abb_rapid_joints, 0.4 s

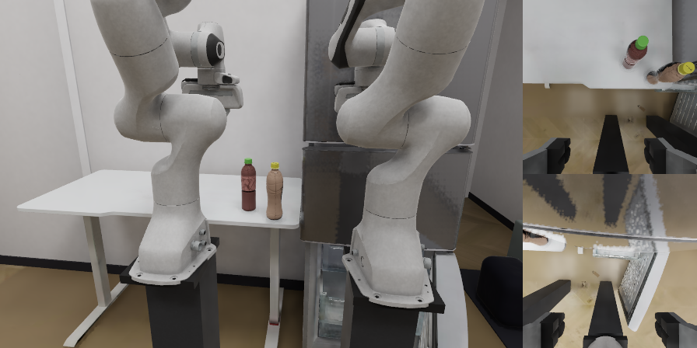R joints 0 -37 2 -159 -1 119 45, 322 -243 805, -5 -4 -100, 5 -100 4, 78. L joints 0 -36 0 -159 1 124 45, 340 252 810, 3 2 -100, 0 -100 -2, 62. Camera -703 -60 937, 95 14 -28, 14 -99 0
T_ROB_R: MoveAbsJ [0.1,-36.8,2.4,-159.0,-1.2,119.2,45.0], vmax, fine, tool0;
T_ROB_R: g_MoveTo 77.6;
T_ROB_L: MoveAbsJ [0.4,-36.4,-0.4,-158.9,0.8,123.9,44.6], vmax, fine, tool0;
T_ROB_L: g_MoveTo 61.9;

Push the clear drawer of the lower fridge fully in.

T_ROB_R: MoveAbsJ [1.0,-32.2,8.2,-162.0,-8.8,119.9,44.7], vmax, fine, tool0;
T_ROB_R: g_MoveTo 78.0;
T_ROB_L: MoveAbsJ [-1.3,-19.3,-2.9,-151.3,-0.6,132.0,41.2], vmax, fine, tool0;
T_ROB_L: g_MoveTo 62.0;
